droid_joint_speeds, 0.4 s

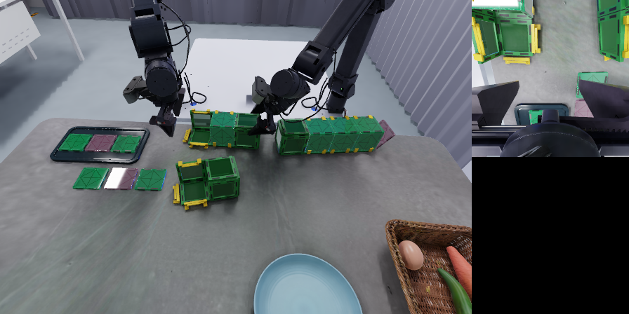R joints 17 89 68 -69 4 108, 256 -229 120, 0 1 -100, 100 1 0, 87. L joints -47 87 46 -15 28 37, 185 -11 76, -3 -67 -74, 100 -3 -2, 81. Camera 787 -32 560, -69 -3 -73, -5 100 1

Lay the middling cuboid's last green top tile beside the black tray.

[0.44, -0.02, -0.04, 0.00, 0.00, 0.46, 0.01, 0.00, 0.00, 0.00, 0.00, 0.00, 0.00, 0.43]
